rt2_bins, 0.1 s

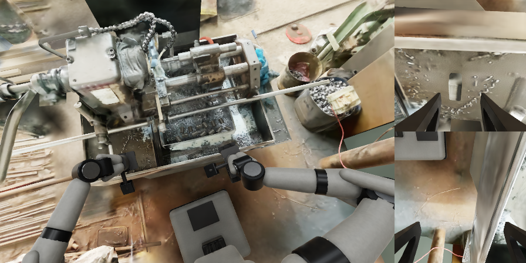R 305 -180 174, 2 -1 -100, 100 0 2, 89. L 458 196 163, 20 0 -98, 8 100 1, 42. Camera 256 -22 986, 26 -10 -96, -35 -94 0

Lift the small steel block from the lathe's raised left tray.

0 128 128 128 128 128 128 3 130 127 127 128 128 127 137
